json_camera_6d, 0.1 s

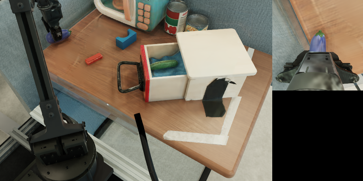R -239 -166 724, 0 59 80, 59 65 -48, 32. Camera 504, 0 -61 -79
{"arm": {"position": [-0.239, -0.166, 0.724], "rotation": [0.808, -0.474, 0.350, 0.589, 0.650, -0.480], "gripper": 0.032}}

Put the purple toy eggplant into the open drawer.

{"arm": {"position": [-0.230, -0.165, 0.719], "rotation": [0.821, -0.454, 0.346, 0.570, 0.655, -0.496], "gripper": 0.000}}
